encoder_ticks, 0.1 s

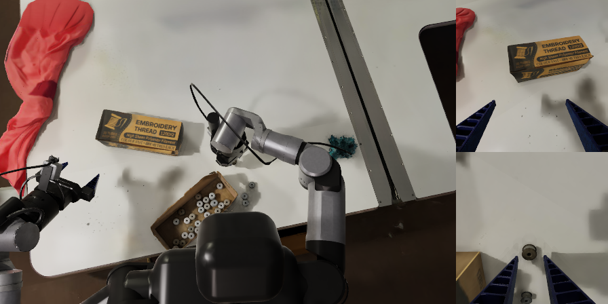R joints -91 -30 80 -72 -89 81 -66, 405 -48 26, 0 -1 -100, 63 -77 1, 38. L joints 46 67 57 -122 109 50 119, 339 417 222, 74 -31 -60, -39 -92 -1, 103. Camera 71 -1 1221, 29 -2 -96, -5 -100 1
1008,1702,2954,1228,1036,2972,1293,38,2570,2811,2700,659,3287,2622,3398,103

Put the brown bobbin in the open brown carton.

1020,1715,2960,1250,1039,2962,1280,28,2570,2811,2700,659,3287,2622,3398,103
